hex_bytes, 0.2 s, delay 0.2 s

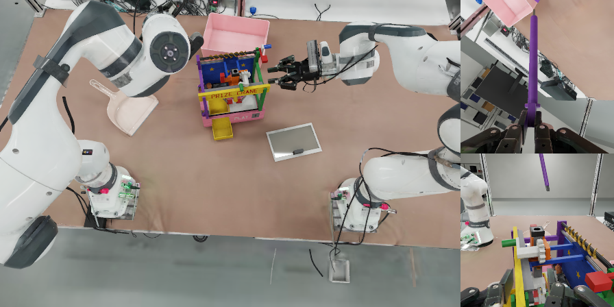R 158 783 579, -96 29 4, 3 -3 100, 42. L -207 538 588, -29 53 80, -71 44 -55, 9. Camera 1090, 1 95 32, 100 -1 0

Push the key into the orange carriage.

8008008008008008008098D06F27918557F78FBFF8
